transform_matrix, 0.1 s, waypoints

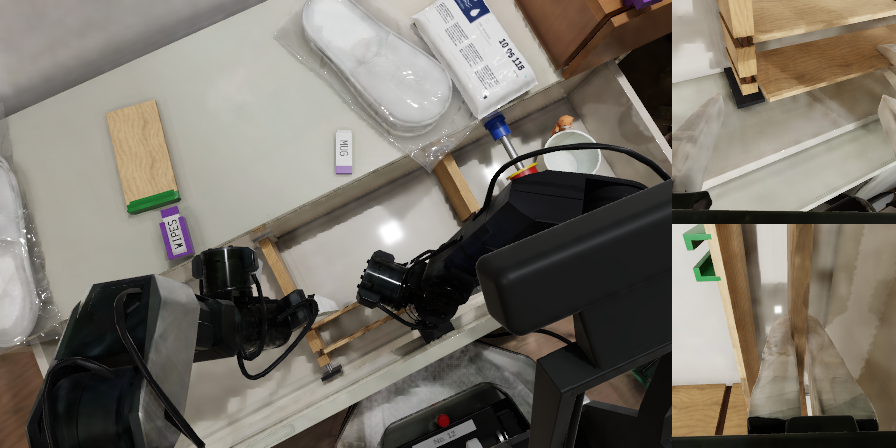R 230 -11 -100, -1 -1 -100, -100 -6 1, 8. L 270 162 -26, -16 -46 -87, 12 -89 45, 99. Camera 251 119 762, 17 -7 -98, -40 -92 0
right matrix: 0.059 -0.998 -0.007 0.230 -0.998 -0.059 -0.006 -0.011 0.006 0.007 -1.000 -0.100; gripper: 0.008
left matrix: 0.980 0.118 -0.162 0.270 0.030 -0.886 -0.464 0.162 -0.198 0.449 -0.871 -0.026; gripper: 0.099

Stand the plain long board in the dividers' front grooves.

right matrix: 0.056 -0.998 -0.011 0.231 -0.998 -0.056 -0.001 -0.009 0.000 0.011 -1.000 -0.110; gripper: 0.000
left matrix: 0.979 0.119 -0.164 0.268 0.036 -0.899 -0.436 0.171 -0.199 0.421 -0.885 -0.035
